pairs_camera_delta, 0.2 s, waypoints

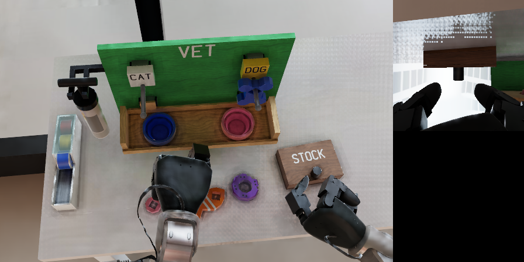R 225 92 751, 8 -69 72, -100 -9 3, 43, tips -13 57 130, -15 109 127, -47 42 59. L -17 84 718, -9 8 99, 36 -93 11, 57, tips 11 51 126, 12 119 134, 45 42 55. Camera 776, 0 -44 -90

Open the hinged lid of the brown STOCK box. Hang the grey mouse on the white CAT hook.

R: position x=+0 y=+0 z=+0 rotation rx=+0.0 ry=+0.1 rz=+0.0 grip=-3 thumb thumb_x=+0 thumb_y=+0 thumb_z=+0 index index_x=+0 index_y=+1 index_z=+0 middle middle_x=+0 middle_y=+0 middle_z=+0 | L: position x=-11 y=+12 z=+7 rotation rx=-5.4 ry=+6.5 rz=-12.0 grip=-4 thumb thumb_x=+0 thumb_y=+0 thumb_z=+0 index index_x=+0 index_y=+1 index_z=+0
